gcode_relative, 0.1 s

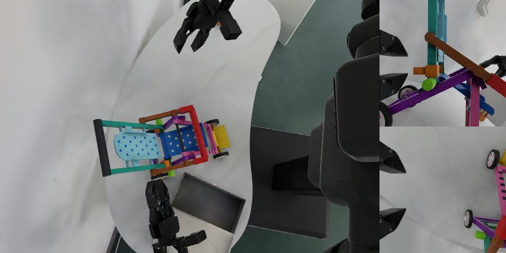R 439 -266 234, 33 33 -89, 71 53 46, 58. L 437 171 158, 45 -89 0, -52 -26 -81, 29. Camera 329 160 963, 5 -23 -97, -98 -21 0

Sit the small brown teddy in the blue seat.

T1 G91 G1 X-3.5 Y-9.2 Z-4.6 A-1.1 B0.6 C-0.2 S58.4
T2 G91 G1 X0.0 Y0.0 Z0.0 A0.0 B0.0 C0.0 S29.2
